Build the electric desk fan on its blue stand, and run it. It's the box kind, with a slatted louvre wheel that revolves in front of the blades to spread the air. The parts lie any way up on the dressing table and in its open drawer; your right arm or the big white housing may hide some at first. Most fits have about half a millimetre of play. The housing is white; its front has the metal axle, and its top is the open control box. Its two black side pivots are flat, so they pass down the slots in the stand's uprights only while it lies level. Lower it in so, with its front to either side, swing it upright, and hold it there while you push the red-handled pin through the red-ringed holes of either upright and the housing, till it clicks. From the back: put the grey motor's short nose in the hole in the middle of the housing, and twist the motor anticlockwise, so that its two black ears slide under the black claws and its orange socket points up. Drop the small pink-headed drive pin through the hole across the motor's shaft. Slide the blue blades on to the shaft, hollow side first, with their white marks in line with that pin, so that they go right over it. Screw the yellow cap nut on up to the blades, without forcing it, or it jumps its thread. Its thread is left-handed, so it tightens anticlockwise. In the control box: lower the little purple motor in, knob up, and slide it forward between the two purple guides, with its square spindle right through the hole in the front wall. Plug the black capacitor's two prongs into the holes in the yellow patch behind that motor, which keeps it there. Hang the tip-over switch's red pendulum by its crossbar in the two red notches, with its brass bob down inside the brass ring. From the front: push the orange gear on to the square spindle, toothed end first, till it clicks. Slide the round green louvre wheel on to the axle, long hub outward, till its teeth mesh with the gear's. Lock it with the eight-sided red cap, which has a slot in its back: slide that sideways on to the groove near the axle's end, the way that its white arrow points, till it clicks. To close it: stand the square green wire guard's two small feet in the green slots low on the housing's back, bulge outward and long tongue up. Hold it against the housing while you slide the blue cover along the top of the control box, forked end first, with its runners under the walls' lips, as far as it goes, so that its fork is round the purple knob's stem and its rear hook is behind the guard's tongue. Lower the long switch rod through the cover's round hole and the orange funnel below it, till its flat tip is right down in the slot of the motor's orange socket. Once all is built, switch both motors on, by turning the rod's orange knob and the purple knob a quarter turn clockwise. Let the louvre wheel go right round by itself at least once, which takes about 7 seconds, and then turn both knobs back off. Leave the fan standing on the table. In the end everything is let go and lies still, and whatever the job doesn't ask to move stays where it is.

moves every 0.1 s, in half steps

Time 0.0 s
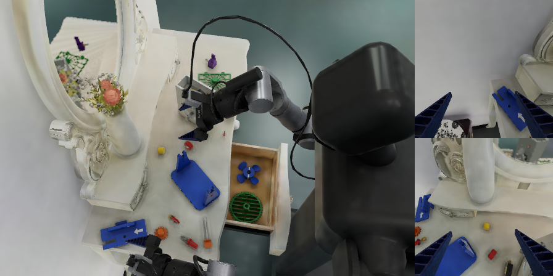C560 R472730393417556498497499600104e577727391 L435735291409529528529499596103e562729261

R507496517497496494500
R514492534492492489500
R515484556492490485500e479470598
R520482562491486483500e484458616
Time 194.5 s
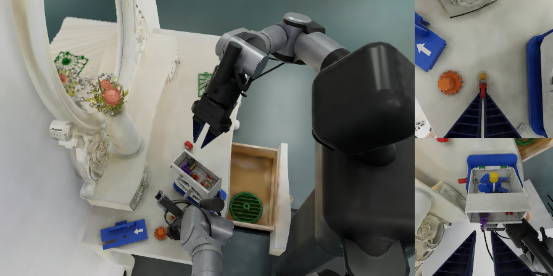C560 R489718367467587464577503437026e557683439 L469779330462587531563500578006e503677256

L500500500500500500495
L500500500500500500495
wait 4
L500480500
L502460498
L499440492501494496495
L500434486502486489495
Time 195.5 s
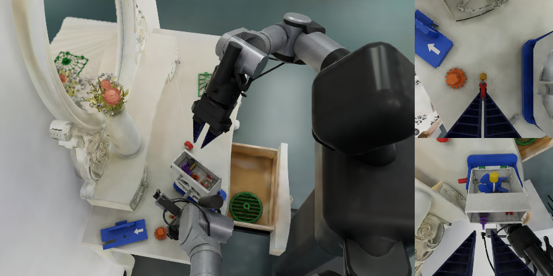C560 R489718367467587464577503437026e557683439 L470771328464588530559497580006e503672254

L497428482502482486495
L501430482503478481495
L497430480503476483495e506466473
L497432478503478483495e508472472
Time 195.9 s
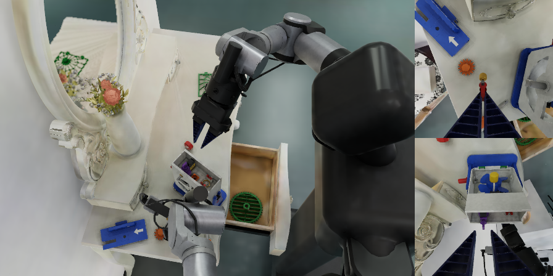C560 R489718367467587464577503437026e557683439 L470757323472592526544489589006e503663249

L500432478503476481495
L496430476503476481495
L494430477503476481495
L494432475501476482495
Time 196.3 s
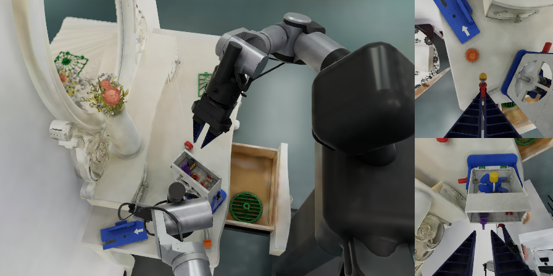C560 R489718367467587464577503437026e557683439 L471743318482596523525481595006e505656245

L496432476503476483495
L496432474503476483495
L496432474501476482495
L496432476503476481495
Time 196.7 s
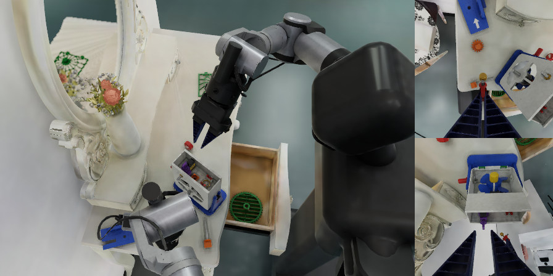C560 R489718367467587464577503437026e557683439 L471730313493597523505478597006e507650242

L498432476503474481495e506490489
L498432476501474482495e505490493
L508432485503476481495
L510430486503476481495
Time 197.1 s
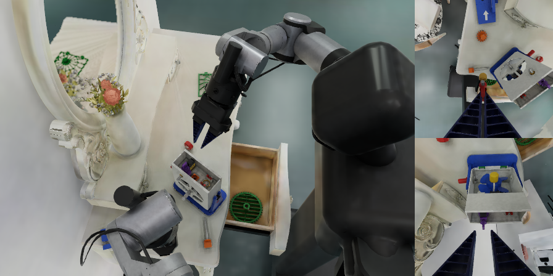C560 R489718367467587464577503437026e557683439 L473716308503597523483477596006e508647241

L525444502503476481495
L537458516503474481495
L544482537503476479495
L542498550503478481495
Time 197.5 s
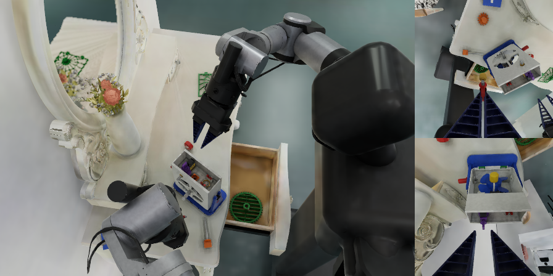C560 R489718367467587464577503437026e557683439 L480710313512595527461479590006e508645242

L538510559503480481495
L534512559501478480495
L528514562503476479495
L524514563503478481495e485528531
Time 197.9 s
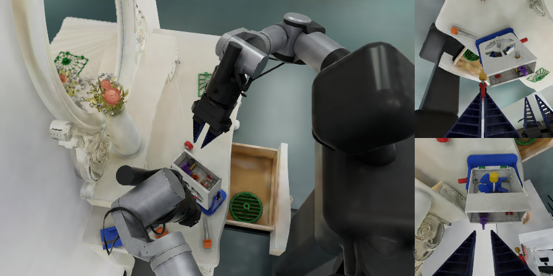C560 R489718367467587464577503437026e557683439 L487712327521592532444485581006e505648248

L524516561503478479495e485532533
L524516563503476479495
L520518562503476479495
L521522557503478479495
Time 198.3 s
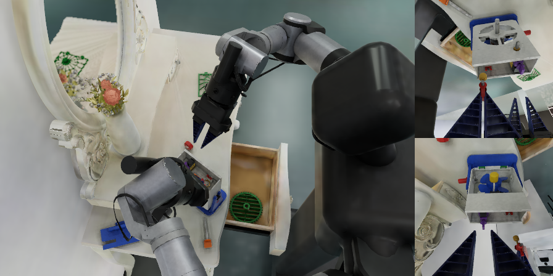C560 R489718367467587464577503437026e557683439 L492716340529588538428493569006e502653255

L511516533500486488495
L510518525501494494495
L509524529501492494495
L510526527499494494495
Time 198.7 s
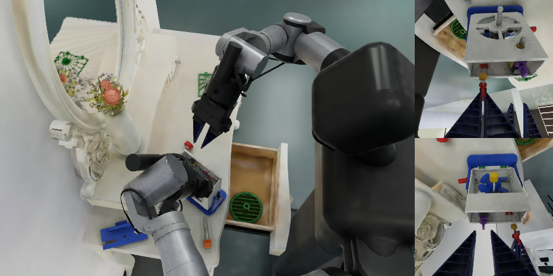C560 R489718367467587464577503437026e557683439 L494720346531586541424497564006e501657259

L504516515
L503516508
L500520502
L502520500
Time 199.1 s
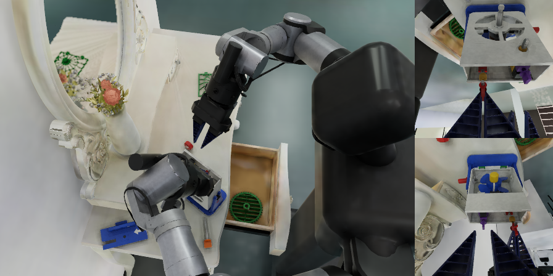C560 R489718367467587464577503437026e557683439 L494724348531586541423498564006e501659260

L500516500
L500514502
L500514502e500518498
L502516502e500518498
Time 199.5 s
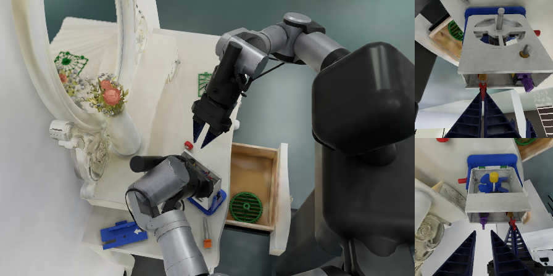C560 R489718367467587464577503437026e557683439 L494727348531586541423498564006e501661261

L504510501
hold
hold
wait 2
L502508500
